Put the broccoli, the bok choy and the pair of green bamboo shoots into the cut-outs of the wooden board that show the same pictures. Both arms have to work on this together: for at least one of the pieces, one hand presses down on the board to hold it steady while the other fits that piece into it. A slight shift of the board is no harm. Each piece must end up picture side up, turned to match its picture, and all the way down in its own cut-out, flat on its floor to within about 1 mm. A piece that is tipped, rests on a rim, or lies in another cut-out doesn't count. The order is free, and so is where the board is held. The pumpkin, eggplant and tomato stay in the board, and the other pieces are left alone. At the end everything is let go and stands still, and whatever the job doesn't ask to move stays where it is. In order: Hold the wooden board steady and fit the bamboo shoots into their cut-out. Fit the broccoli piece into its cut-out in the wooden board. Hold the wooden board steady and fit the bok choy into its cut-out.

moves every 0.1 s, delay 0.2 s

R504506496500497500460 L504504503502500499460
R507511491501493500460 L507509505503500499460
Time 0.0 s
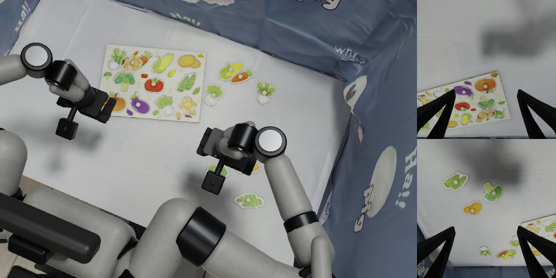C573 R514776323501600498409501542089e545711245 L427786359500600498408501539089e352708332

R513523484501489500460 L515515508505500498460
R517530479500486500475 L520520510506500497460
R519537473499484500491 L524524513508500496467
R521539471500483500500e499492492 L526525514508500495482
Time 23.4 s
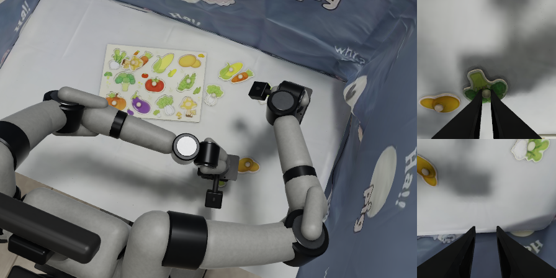C573 R557786352514599494543499590030e541708269 L510812322502600502401502516012e423737342

L498499502e500495502
L500498502
hold
hold
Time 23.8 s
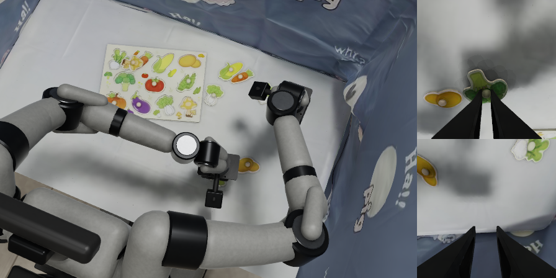C573 R557786352514599494543499590030e541708269 L509811323502600502401501516012e422735343

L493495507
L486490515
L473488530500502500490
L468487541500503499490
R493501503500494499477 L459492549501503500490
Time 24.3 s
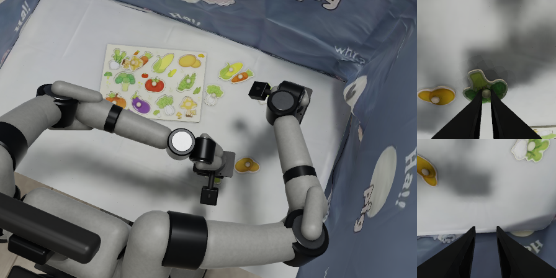C573 R557786352514599494543499590030e541708269 L505809325501600502401501517011e418733345

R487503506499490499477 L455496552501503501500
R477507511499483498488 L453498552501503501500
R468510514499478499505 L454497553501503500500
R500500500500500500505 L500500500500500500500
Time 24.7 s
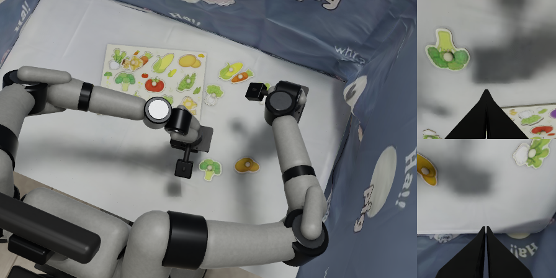C573 R555787353515599495535500594002e541709270 L490807343501600502403501523000e405725349

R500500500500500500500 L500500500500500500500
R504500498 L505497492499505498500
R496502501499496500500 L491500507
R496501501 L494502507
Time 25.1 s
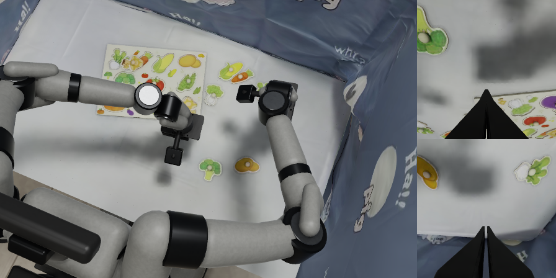C573 R551788355516599496526500597003e541710271 L486806348503600502403502526000e400722350

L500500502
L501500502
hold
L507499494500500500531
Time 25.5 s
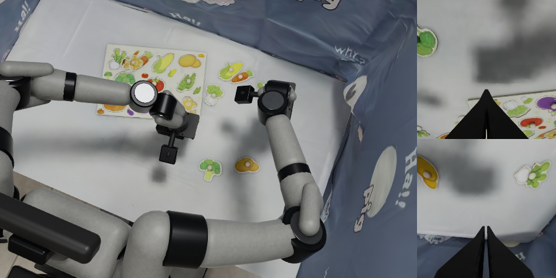C573 R550788355515599496524500597003e541710271 L484807350502600502403501526000e399722350

L513499487500500501531
L525497475500501501524
L530497466500502501505
L534498460
L534498461
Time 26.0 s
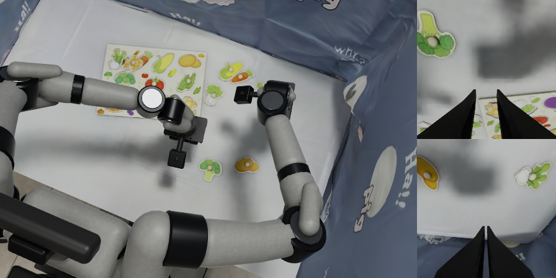C573 R550789355515599496523501597003e541710271 L490805345502600503403501525029e404723350

L528503468
L522508474500502501500
L511511484
L506510492
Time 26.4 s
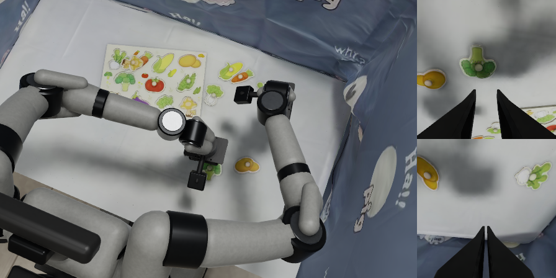C573 R550789355515599496523501597003e541710271 L502805331502600502404502526029e414728347

L502507496
L500506498e505497499
L499505498e505495500
L500503499
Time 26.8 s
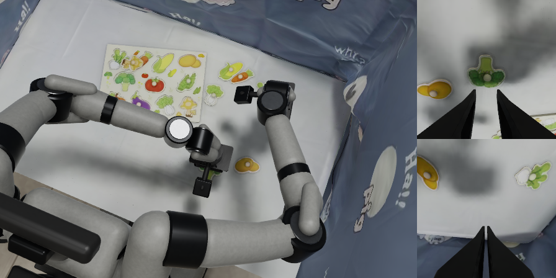C573 R550789355515599496523500597003e541710271 L504808328501600502404501527029e418730346

L502499501
L502499500
hold
hold
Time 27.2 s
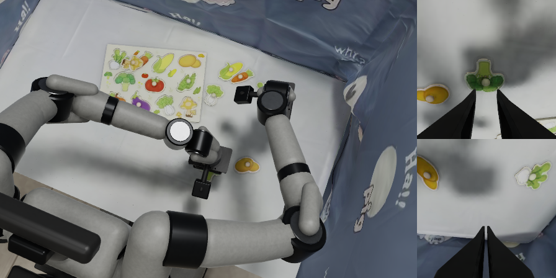C573 R550789355515599496523500597003e541710271 L504810328501600502404500527029e419730346

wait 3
L500502499
L500504497
L499505497500502500500
L498506497
L498505497
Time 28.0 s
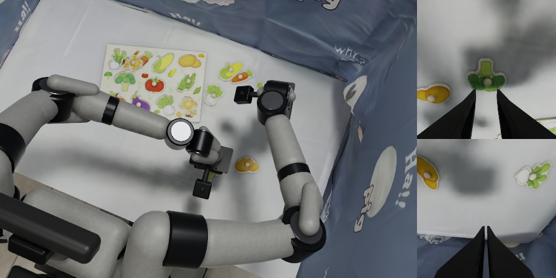C573 R550789355515599496523501597003e541710271 L505810328501600502404500527029e419730346

L499505497
L500506499
L499507499
L498506498
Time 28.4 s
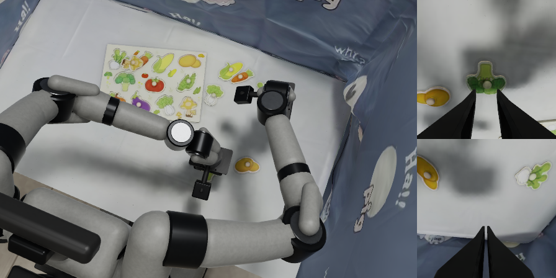C573 R550789355515599496523501597003e541710271 L504811328501600502404500528029e419730346

L499506497
L499507499
L499506498
L499505498
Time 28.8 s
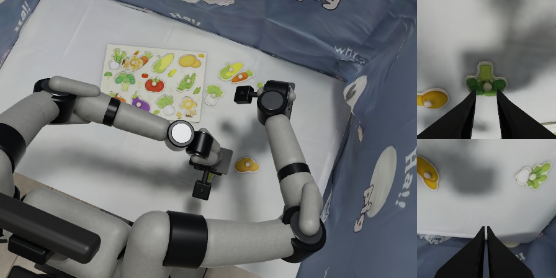C573 R550789355515599496523501597003e541710271 L504812328501600502404500528029e420730345

L499504498
L499504498
L499503498
L499503498
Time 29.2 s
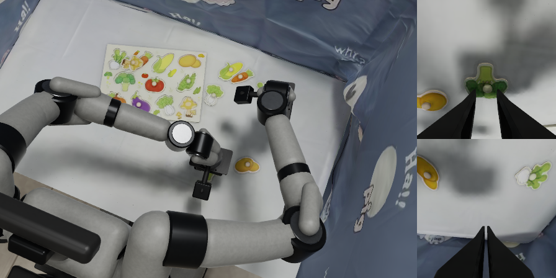C573 R550789355515599496523501597003e541710271 L504813328501600502404500528029e420731345

L499502498
L499502498
L499502498
hold
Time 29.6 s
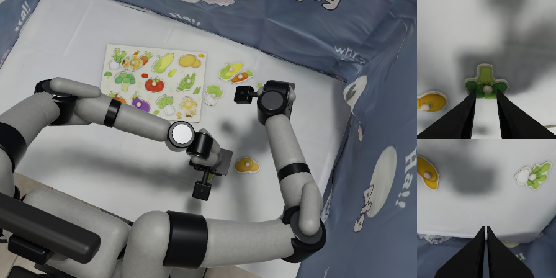C573 R550789355515599496523501597003e541710271 L504814328501600502404500528029e420731345

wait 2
L499501499
L498502498
L498502498
hold
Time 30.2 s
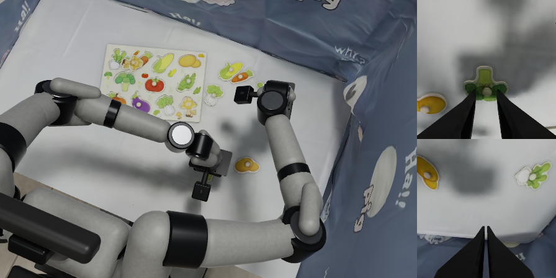C573 R550789355515599496523501597003e541710271 L504814327501600503404500529029e420732345

L500500501500500500470
L500500501500500499470
L500500500500500499484
L500500500500500500489
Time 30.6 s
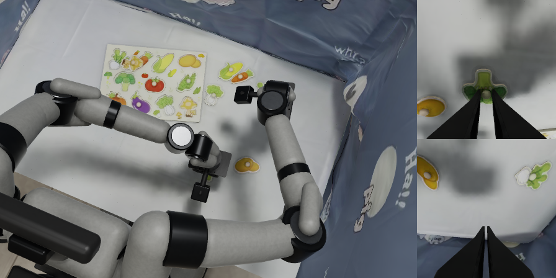C573 R550789355515599496523501597003e541710271 L504815327501600502404500529014e420732345

L500500500500500500489
L500500500500500500489
L500497500
L500495500
L500490500
L500488502
L499491502
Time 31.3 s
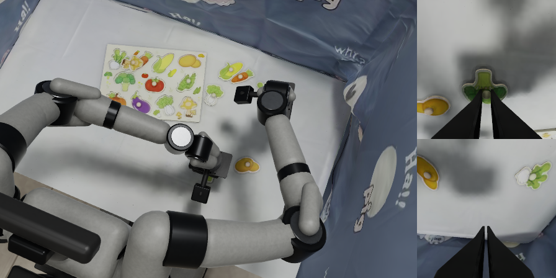C573 R550789355515599496523501597003e541710271 L504814326502600502405501530012e420732345

L500495504
L500497503
L500498503
L500498503
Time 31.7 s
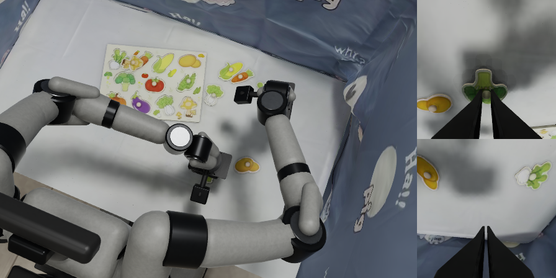C573 R550789355515599496523501597003e541710271 L504812325502600502405501530012e419731345

L500498503
L500498503
L499499502
hold
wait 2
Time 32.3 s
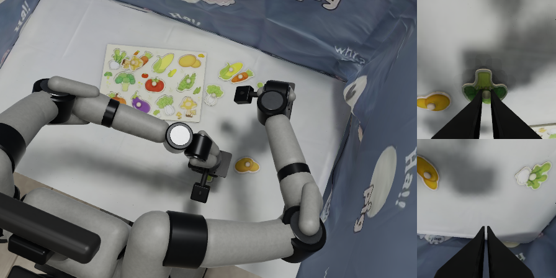C573 R550789355515599496523501597003e541710271 L504812326502600502404501529012e419730345

hold
L494494507500499500490
L487489515
L477488529501497501490
L469490537501496501490
R494502503500495499500 L462494543500495501490
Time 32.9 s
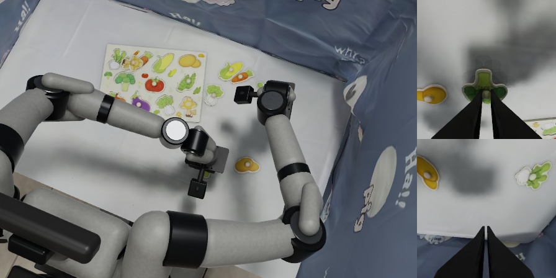C573 R550789355515599496523501597003e541710271 L501809329502600502404501528012e415728347

R487504506500490499500 L458498546500495500490
R475507512500483499500 L457500548500495500490
R467508517500478499500 L457500546500495500490
R460510521501473499500 L458498547500494500490
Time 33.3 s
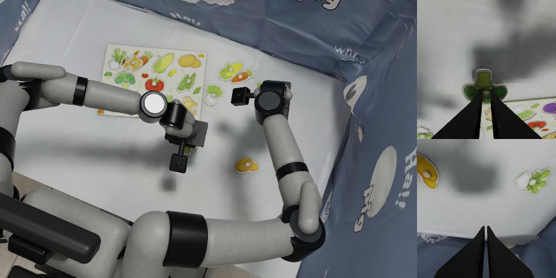C573 R546790357518598496512501599003e540711273 L484806349500600502402499521012e401720350

R458511523501471499500 L457499548500494500490
R458512522501470499500 L456500549500494500490e474493497
R458511523501470499500 L456500547500495500490e477495496
R457511523502470499500 L457501547500494500490
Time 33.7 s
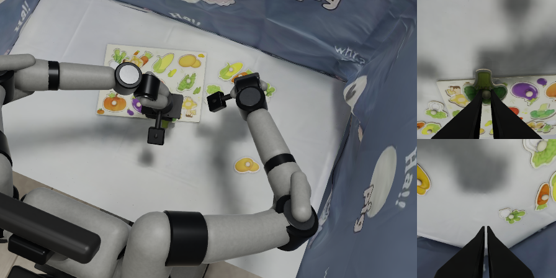C573 R532794365519598503477501597003e538714278 L471805365500600502401500515012e391715350

R457511523502470499500 L455505543499494501490
R456512522502470499500 L458505540500495501490
R456512522502471499500 L463502539500496500490
R458510521501473500500 L471508529500497500490
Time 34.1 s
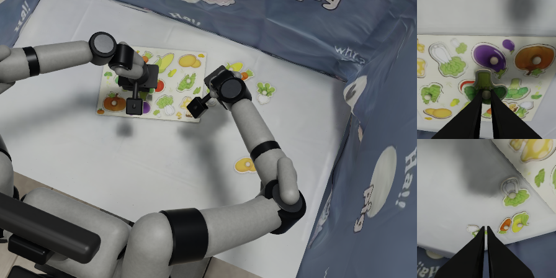C573 R516798374518597513439501579003e533718286 L456803384500600503400499507012e385713349

R461509519501474500500 L476513523
R469511516501479501500 L485516508499499500490
R475514512501484501500e485514514 L491515502
R485514507501491501500e490513508 L499511496
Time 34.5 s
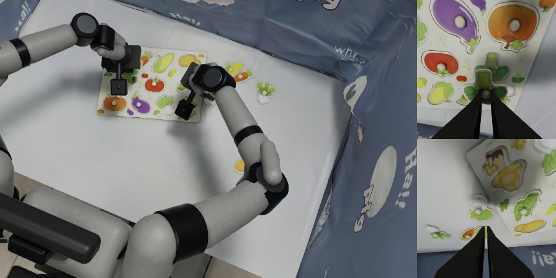C573 R501803382514597520414501551003e527721295 L444805397499600504400499502012e384713349

R489512503500496502500 L500508496
R495509499 L499507496
R497506500 L499508495
R498505499 L499507496
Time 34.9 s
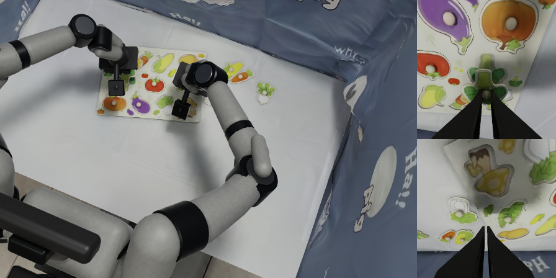C573 R497807385512597523409501541003e523725299 L443808397499600503400499502012e384714349

R499505499 L500505496
R499504499 L500505497
R499503499 L500505497
R498502498 L500505497
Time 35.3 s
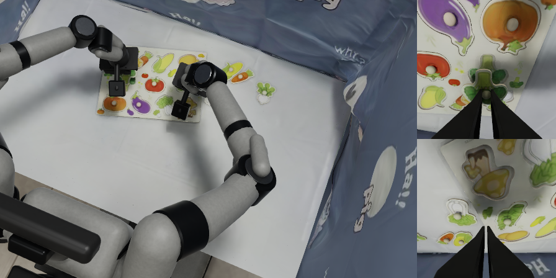C573 R496808385512597523409501541003e522725299 L443808397500600503400500501012e384715349

R498502498 L499505497
R499501499 L499504497
L499502498
hold
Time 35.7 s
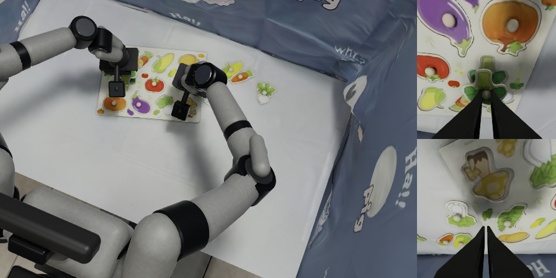C573 R496808385511597523409501541003e522725299 L443809396500600503400500502012e383715349

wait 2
R499503500 L500500501
R499506499 L501500502
R499508499 L500501503500501500490
R499508499 L500501503
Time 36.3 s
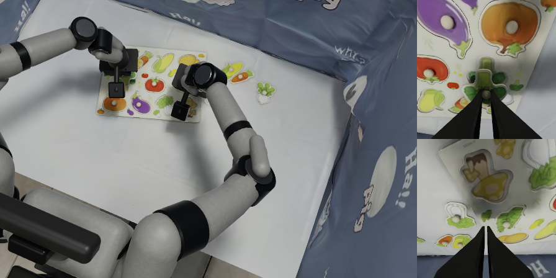C573 R496809384510597523409500540003e522726299 L443809396500600503400499502012e384715349

R499507500 L501500502
R500506500 L502500502
R501506500 L501500502
R500506500 L500502501
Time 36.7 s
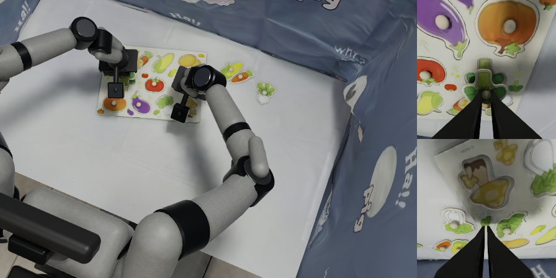C573 R495811384510597523408500540003e522727299 L442810396499600503400499503012e384715349

R500506501 L500502501
R500505501 L500502500
R500504501 L500502500
R500503501 L500502499
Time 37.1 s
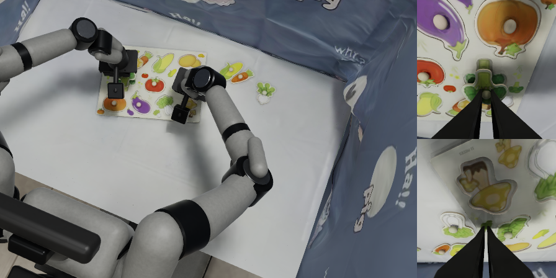C573 R495813384510597522408500540003e521728299 L442811396499600503400499503012e384716349

R501504501 L499503498
R501504501 L499503498
R501504501 L500503497
R501505500 L499504496
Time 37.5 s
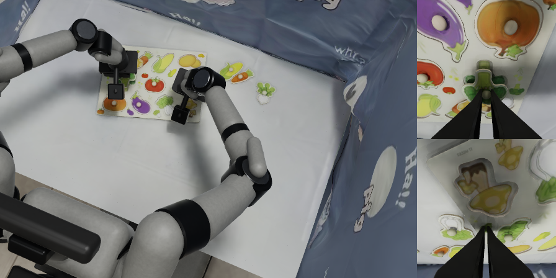C573 R495814384510597523408500540003e521729300 L443812396500600503400500503012e384716349

R501505499 L498503499
R501504499 L498501499
R501504499 L499500500
R501504499
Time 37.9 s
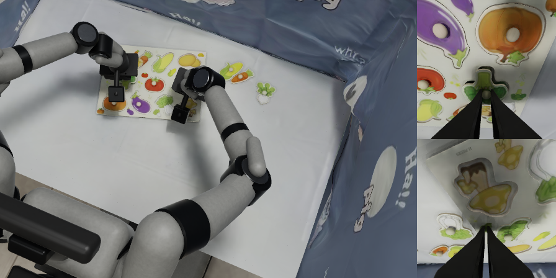C573 R495814384510597523408500540003e520729300 L443813395500600503400500503012e384717349

R501504499
R501504499
R501505498
R501504499
R501505498
R501504499
R502504498 L500501500
R501504499 L499502500
R501505498 L498502499
R501504498 L498503499
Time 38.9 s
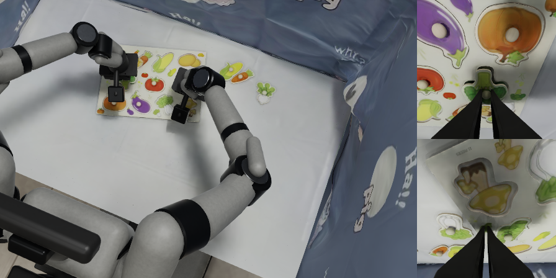C573 R495814385510597523408500540003e520729300 L442813395500600503400500503012e383717349

R501504499 L499503498
R501504499 L499503498
R501504498 L500502499
R501504498 L500503499
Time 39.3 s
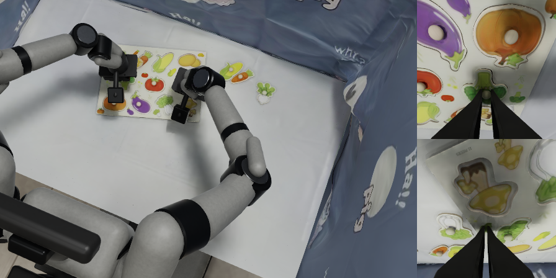C573 R495814385510597523408500540003e520729300 L442814394500600503400500503012e383717348

R501504499 L500502499
R501504499
R501505498
R501504498
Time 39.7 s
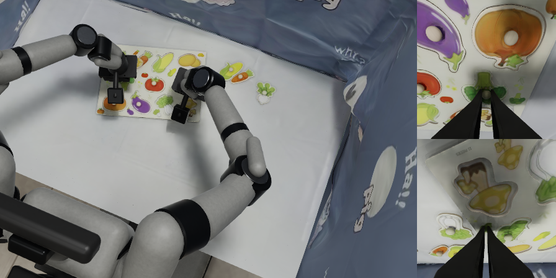C573 R495814385510597523408500540003e520729300 L442814394500600503400500503012e383717348

R501504498
R501504498
R501504499
R501504499
R501504498 L500501500500501501519
R501504498 L499501500500501501519
R501504499 L499500500500500500517
R501504499
R501504498
R501504498
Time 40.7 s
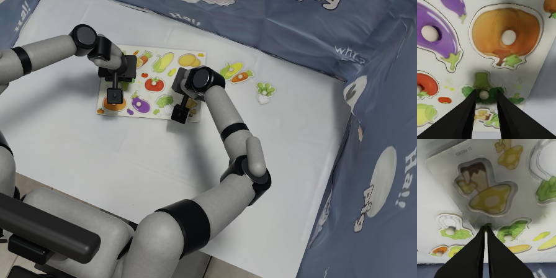C573 R495814385510597523408500540003e520729300 L441815394499600503400499503029e383717348

R501504498
R501500498 L501497500
R501496499 L501493500
R502490499 L500488501
R502484500 L501484500
R503488500 L499486504
R503494501 L499491504
